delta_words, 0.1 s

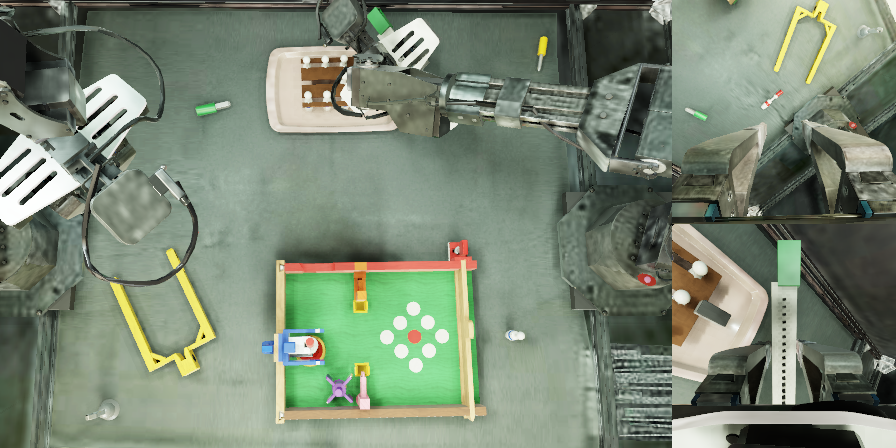R 117 757 392, 32 77 55, 67 -59 44, 23. L -230 536 137, -7 99 -14, -64 -16 -76, 30. Camera 858, 2 98 18, 100 -2 0

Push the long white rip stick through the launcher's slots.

R left 36 up 20 near 13 tipaway 3 ccw 8 tipright 6 close 23 L right 24 down 3 away 14 tipnear 2 ccw 18 tipleft 2
